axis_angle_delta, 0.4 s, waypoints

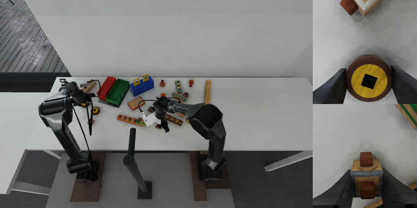R 243 -64 27, 1 -1 -100, 88 48 1, 31. L 395 410 19, 22 7 -97, 36 -93 1, 51. Camera -175 -37 889, 54 0 -84, 0 -100 0

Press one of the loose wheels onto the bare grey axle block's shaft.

right position: 0.2 0.7 2.9; rotation: 0.73 -0.56 -0.39 1.8; gripper: 0.0
left position: -0.4 -0.8 2.4; rotation: -0.63 0.38 0.67 3.2; gripper: 1.0
